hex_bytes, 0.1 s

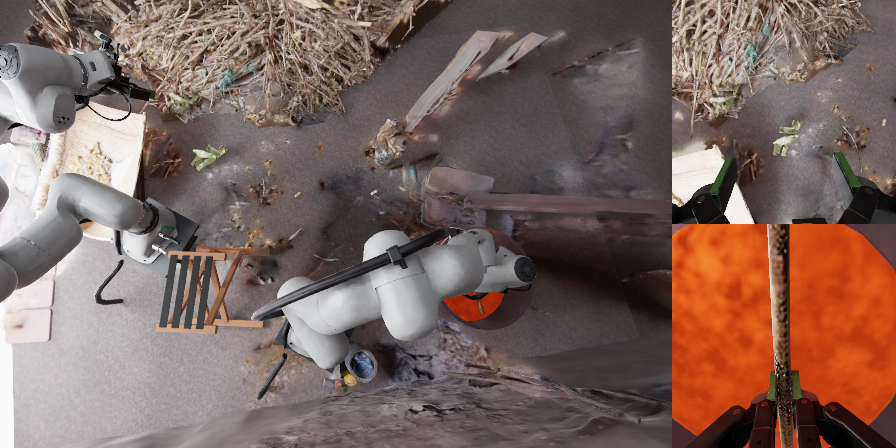R 499 1209 65, -1 100 0, 97 1 23, 15. L -581 863 604, 23 87 44, 88 1 -48, 91. Camera 1424, 0 98 21, 100 0 0

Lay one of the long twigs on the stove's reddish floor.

800800800800800800FFF800800800800800800000
